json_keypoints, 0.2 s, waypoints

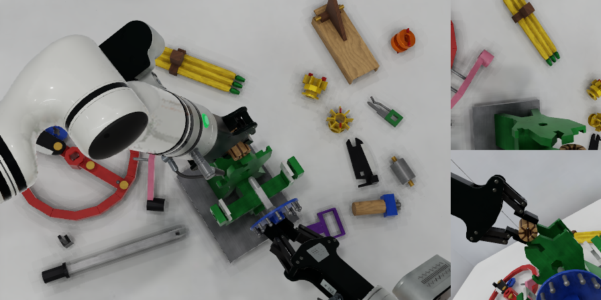R 287 -18 95, 75 61 -26, 34 -69 -64, 17. L 386 31 163, 14 -34 -93, 40 -84 37, 23. Camera 165 64 935, 27 -3 -96, -11 -99 0
{"right": {"points": [197.9, -91.1, 126.7, 281.1, -4.9, 107.2, 293.7, -30.4, 83.3]}, "left": {"points": [369.3, 72.1, 274.7, 394.4, 12.8, 171.2, 377.1, 48.9, 155.3]}}

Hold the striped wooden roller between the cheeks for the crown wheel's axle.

{"right": {"points": [197.9, -91.2, 126.7, 284.0, -10.8, 101.5, 290.8, -24.6, 88.7]}, "left": {"points": [369.5, 72.1, 270.7, 389.7, 22.6, 162.8, 381.7, 39.4, 155.5]}}
